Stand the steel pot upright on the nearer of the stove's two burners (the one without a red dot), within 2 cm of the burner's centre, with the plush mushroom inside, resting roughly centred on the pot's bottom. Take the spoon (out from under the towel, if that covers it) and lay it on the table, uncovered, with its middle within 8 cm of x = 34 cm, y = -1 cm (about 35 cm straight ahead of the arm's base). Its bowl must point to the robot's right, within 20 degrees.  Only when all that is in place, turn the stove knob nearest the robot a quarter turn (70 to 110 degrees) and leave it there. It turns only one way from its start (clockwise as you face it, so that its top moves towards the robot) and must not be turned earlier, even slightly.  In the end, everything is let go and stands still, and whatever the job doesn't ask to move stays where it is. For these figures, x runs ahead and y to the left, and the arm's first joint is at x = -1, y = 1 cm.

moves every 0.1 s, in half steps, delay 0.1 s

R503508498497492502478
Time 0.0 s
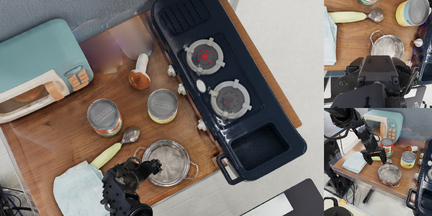C576 R494731274526594523423534446056

R510516490491484504478
R508520491490480507488
R513522490489482506500
R514520492491484504500
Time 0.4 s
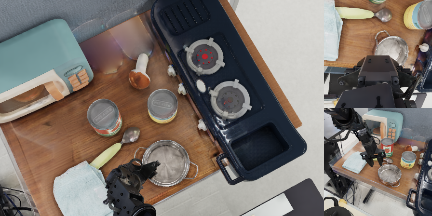C576 R493734273520596520429528436035

R511512494495492504500
R511512494496492501500
R509514496495486504500
R508516494494486505500
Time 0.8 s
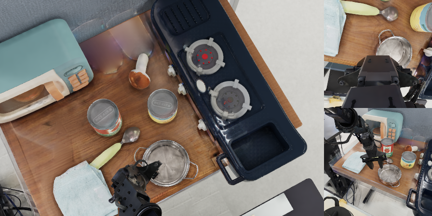C576 R494736272516597518434524429035

R511516494494488505500
R509512496497492502500
R509508496
R506506495
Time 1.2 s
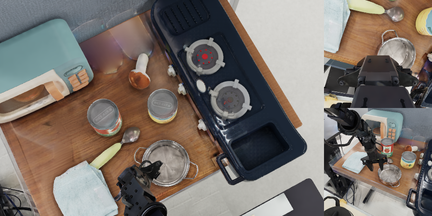C576 R495738272512598516437520425035

R506504495
R505504496
R504502499
hold
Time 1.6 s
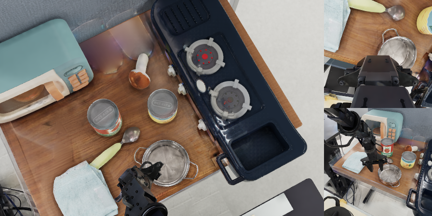C576 R495738271512598516438520424035

hold
hold
hold
R502514503
R505524506
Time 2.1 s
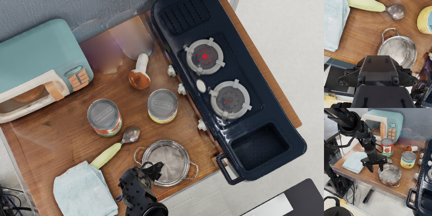C576 R495739271511598516438520424035

R505528504
R507524502
R506518501
R504514502
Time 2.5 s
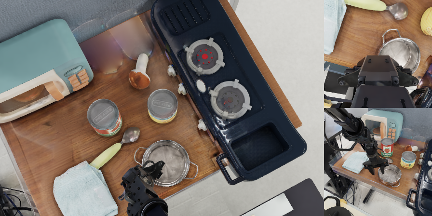C576 R496744272511598516438519424035

R504516502
R504516502
R504514502
R503508500
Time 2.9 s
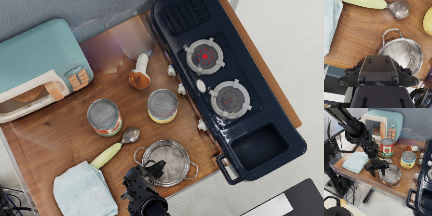C576 R496746273511598516439519423035

R503504500
hold
hold
R500502500499502498466
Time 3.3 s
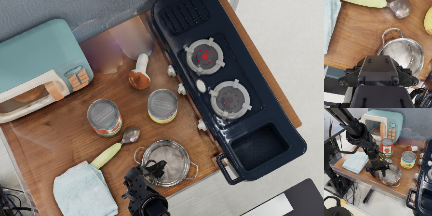C576 R497747273511598516438519424035

R500500500499500498466
R500500500500500500480
R500500500500500500493
R500500500500500500493
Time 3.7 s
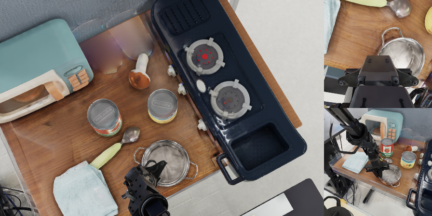C576 R497747273512598515438519424009

R500500500500500500493
R497478502
R492454506
R499440506500504500493
R502428516505508504493
R515436527502510503493
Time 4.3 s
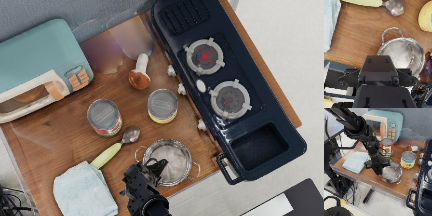C576 R498741273514598513437519425009

R527444537502510503493
R520468527502508503493
R507486510
R500496500
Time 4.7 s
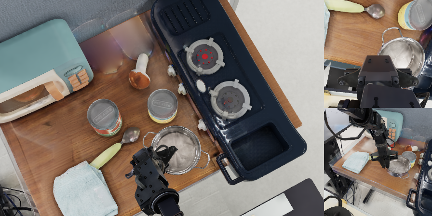C576 R501732278514598513433519429008

R499496498
R499496498
R500494500
R498496501
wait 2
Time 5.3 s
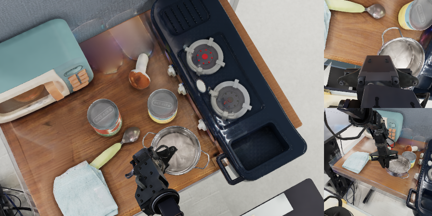C576 R501732278514598513433519428008

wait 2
R519496519500504500493
R537492540500510500493
R548496552500516500493
R549502553500514500493
R548508549499514498493
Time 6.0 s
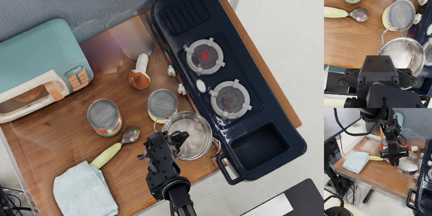C576 R508729286513598515429520433008

R548508549499514498493
R550508550497514500493
R550510550497514500493
R547510550497514500493
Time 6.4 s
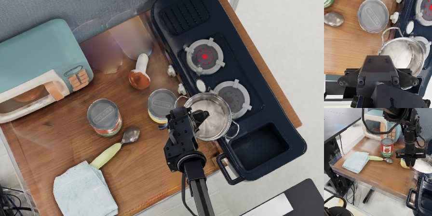C576 R517729297515598514423520439008

R542510544497512500493
R529510529497508500493
R524512522
R521512522498504501493
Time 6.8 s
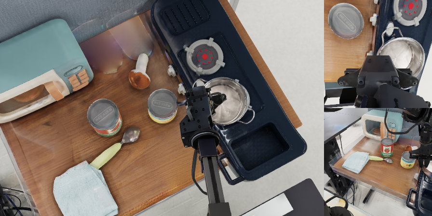C576 R524730305516598512419520444008

R520514520
R516512515
R512510513
R507510510499502498493
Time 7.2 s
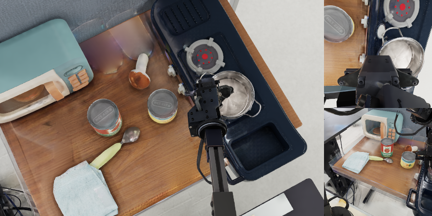C576 R528731309516598512418520446008

R506514505
R505518504
R505520504
R505518504
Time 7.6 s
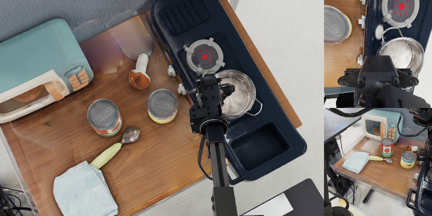C576 R529733309516598510418519446008

R501512504
R500508503
R500506503
R500506503
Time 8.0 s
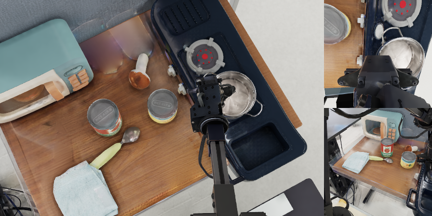C576 R529735309516598509418518446008

R500504503
R500504500
hold
hold
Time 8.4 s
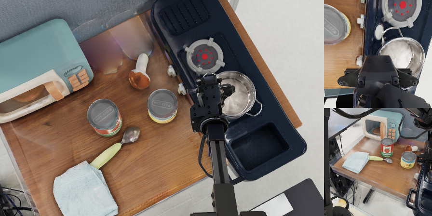C576 R529735310516598510418519446008

hold
R500500500500500500540
R500500500500500500540
R500500500500500500531
R502500499500500500511
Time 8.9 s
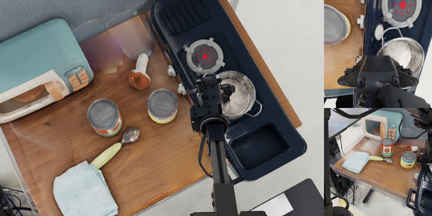C576 R529735310516598510418519446042

hold
hold
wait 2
R489466496
R480434493
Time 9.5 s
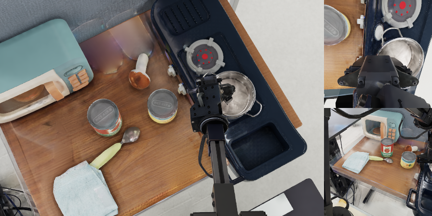C576 R529735310516598510418519446048

R469438505502508503500
R460452520505516506500
R449476525503518508500
R443488530502520509500
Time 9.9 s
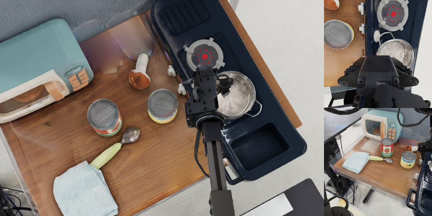C576 R525723312515598512413519455048

R438504531500520510500
R438514531500520510500
R440520530499520508500
R440524530499520508500
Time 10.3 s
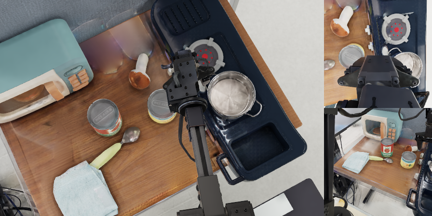C576 R515723320511599513405514471048

R441528528499520508500
R440530527499520508500
R440532527497520510500
R442532526497520510500
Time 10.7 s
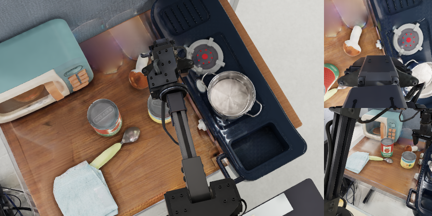C576 R505727327507599513401508488048

R462522513496510505500
R467522509495508504500
R463520515496514505500
R463522515496512505500
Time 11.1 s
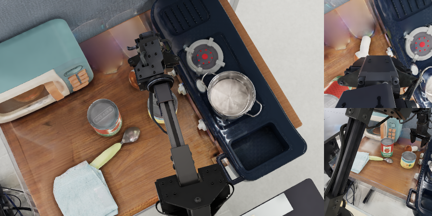C576 R498731331504599512400504499048

R472516503497506502500
R477514502497504502500
R478512504498506504500
R478514504498506504500
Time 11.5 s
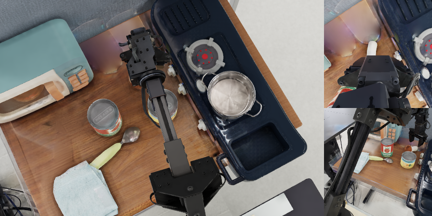C576 R494734334503599512400502506048

R478512501497506502500
R480512500497504502500
R481512501497504502500
R481512501497504502500
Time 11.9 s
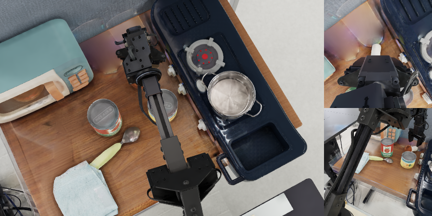C576 R492736336502599512401501510048

R482510499497502502500
R485508493
R491504494
R491502494
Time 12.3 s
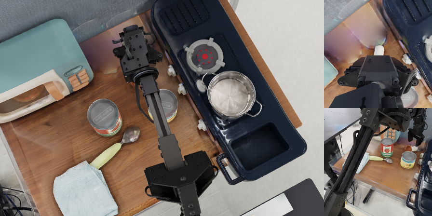C576 R490737336501599512401500512048

R491502494
R491504494
R494504495
R495502496
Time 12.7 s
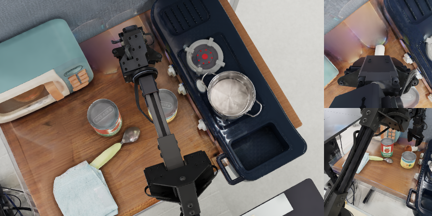C576 R490737336501599511401499512048

hold
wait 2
R504518502500498500500
R506534505500496500500
R508538504500494500500
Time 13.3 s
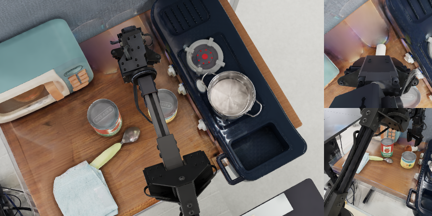C576 R489738336501599511401499512048

R508536504
R507528502
R508524504500496500500
R511520504
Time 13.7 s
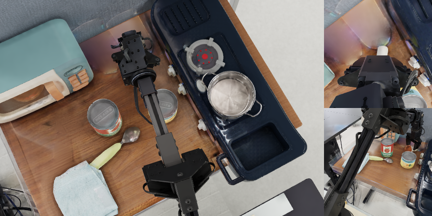C576 R489744336500599511400499509048

R511520504
R509518506
R510516507500498500500
R511514504
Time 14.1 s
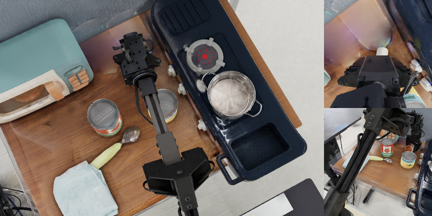C576 R489747336500600510400499508048

R511510504
R508504504
R506500505
R506500505
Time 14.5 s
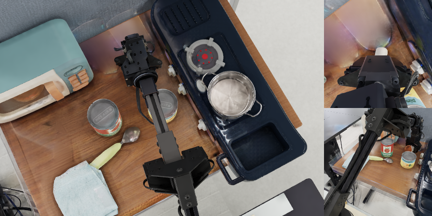C576 R490749336500600509400500507048

R506500505
R506502505
R505500504
R504500502
hold
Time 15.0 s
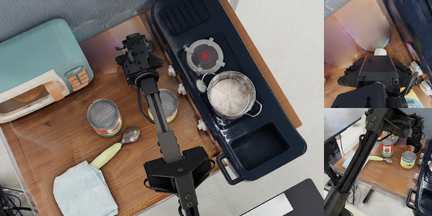C576 R490749336500600509400499507048

hold
hold
R500500500502500499494
R500500500502500499494
R500498500500500500488
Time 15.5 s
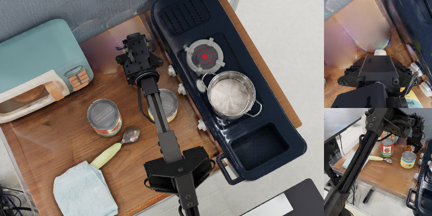C576 R490749337500599510400499507044

R499500498500500500488
R500500500500500500488
R500498500500500500488
R500498500500500500488
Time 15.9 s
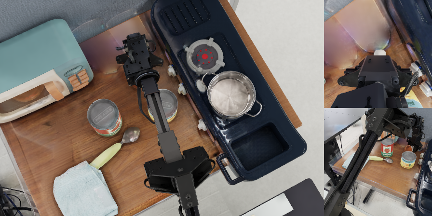C576 R490749337500599510400499507027

R500500500500498500488
R500500500500498500489
R500500500500500500490
R500500500500500500494
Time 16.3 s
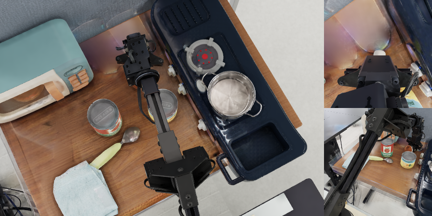C576 R490749337500599510400499507019

R500500500500500500494
R498474497500500500494
R495444494500500500504
R500432490500504500500
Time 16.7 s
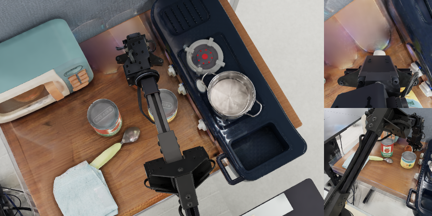C576 R490748336500600510400499507018

R506420491503508500500
R518426487501514502500
R529436481498516501500
R545450480500518500500
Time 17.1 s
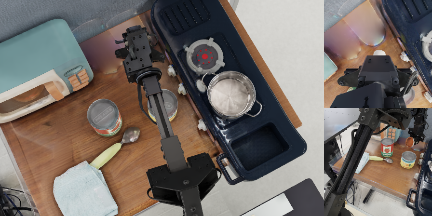C576 R492734334500599510401499511018

R560458480500520500500
R570472481500522500500
R572482479502520499500
R572488479502520499500
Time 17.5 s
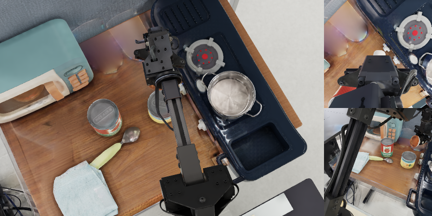C576 R503728330501600508403499523018

R572492479500520500500
R573490481503520500500
R573492481503520500500
R573490481502520499500
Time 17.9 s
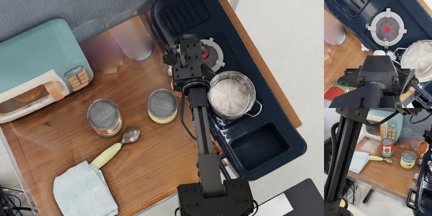C576 R517727326502600508406499535018

R569492482502520499500
R543494488503512500500
R537494490503510500500
R539494489502510499500
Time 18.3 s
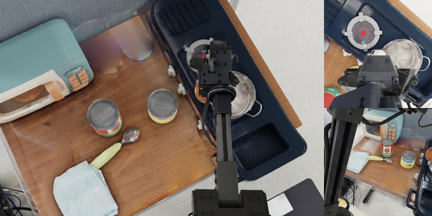C576 R529726322503600507411499545018

R537494490502510499500
R532496493502510499500
R525496494502508499500
R521496495
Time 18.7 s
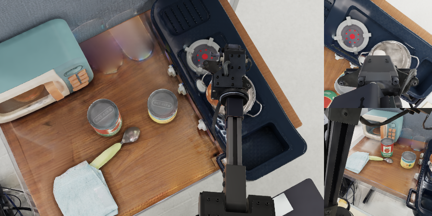C576 R535726321504600507413500550018

R519496496502504499500
R519496496503506500500
R519496496
R518494494500504500500
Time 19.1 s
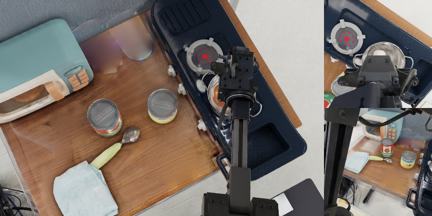C576 R538726320504600508415499553018

R513494498
R506496498
R503496500
R503496500
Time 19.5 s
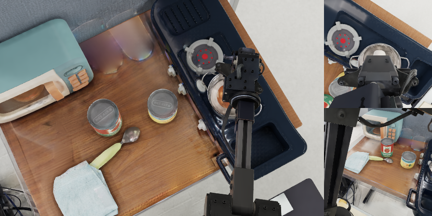C576 R540726319504600508416499554018

R502496499
hold
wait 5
R500518500
R500534500
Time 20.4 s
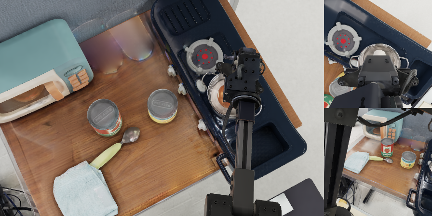C576 R540726319504600508416499554018

R500538500
R499528498
R500528497
R502524499
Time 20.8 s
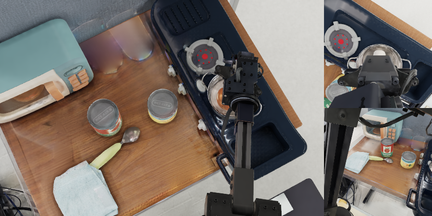C576 R540729319504599510416499554018

R500522500
R500522500
R500522500
R500524500
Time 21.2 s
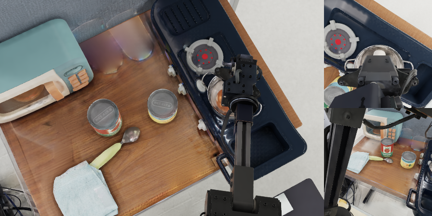C576 R541732319504599510416499554018

R500520500
R499512498
R500508500
R500506500
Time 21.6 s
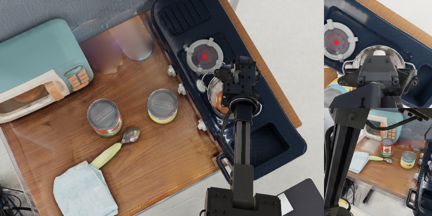C576 R541734319504599509416499554018

R500506500
R498506501
R500506500
hold
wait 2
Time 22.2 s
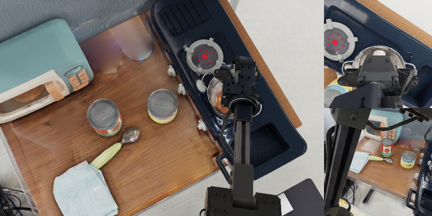C576 R541735319504599509416499554018

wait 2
R501498502502500499522
R501498502500500500522
R499500498500500500513
hold
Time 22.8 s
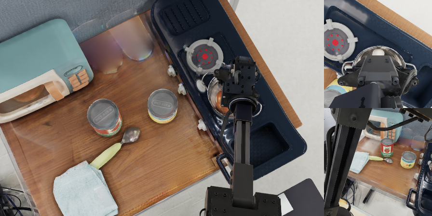C576 R541735319504599509416499554038

hold
hold
hold
R501468504
R500440507
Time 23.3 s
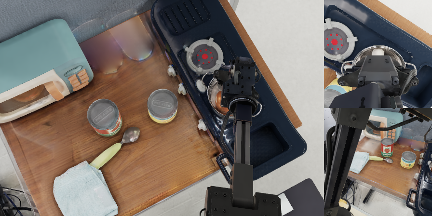C576 R540735319504600509416499554039

R501428504
R498422504
R482440496503502500500
R466458488501504502500
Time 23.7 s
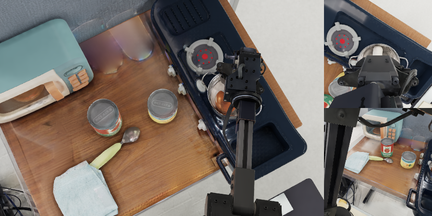C576 R541724319504600508416499555039

R449474478498504501500
R434482474498504501500
R432492468497504502500
R435498466497502502500
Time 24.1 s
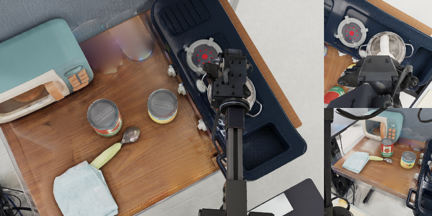C576 R532719316503600508420498559039

R437502465498502501500
R437504465498504501500
R437506465500504500500
R438506464500502500500
